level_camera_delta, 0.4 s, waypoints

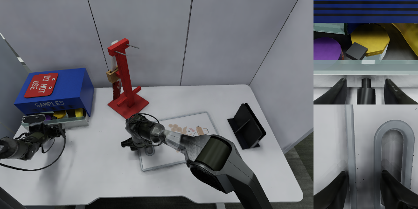R -74 684 325, -2 99 15, 98 -1 21, 36. L -466 655 405, -10 63 77, 99 0 12, 42. Camera 699, -1 78 63, 100 2 0

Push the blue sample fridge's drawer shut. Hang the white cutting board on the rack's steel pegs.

R499501502501499500464 L495496533501499499500
